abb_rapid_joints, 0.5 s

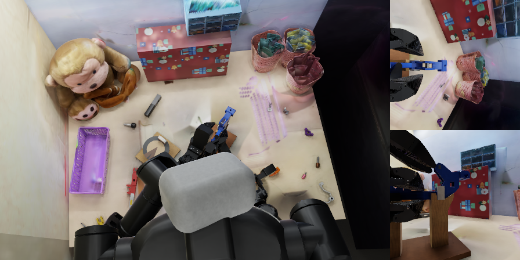R joints 23 -19 25 -101 -98 -7 24, 395 -86 120, 93 37 -1, -1 1 -100, 18. L joints -5 14 -39 -128 21 59 16, 416 -94 183, 68 -54 -50, -62 -79 0, 38. Camera 6 15 1266, 35 -2 -93, -10 -99 -2
T_ROB_R: MoveAbsJ [23.0,-19.2,25.4,-100.5,-98.1,-7.0,24.2], vmax, fine, tool0;
T_ROB_R: g_MoveTo 18.0;
T_ROB_L: MoveAbsJ [-4.7,13.8,-39.3,-128.3,21.4,58.8,15.5], vmax, fine, tool0;
T_ROB_L: g_MoveTo 38.1;

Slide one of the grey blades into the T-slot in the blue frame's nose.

T_ROB_R: g_MoveTo 0.0;
T_ROB_L: MoveAbsJ [-7.2,14.0,-40.8,-124.8,23.5,56.5,17.0], vmax, fine, tool0;
T_ROB_L: g_MoveTo 37.9;
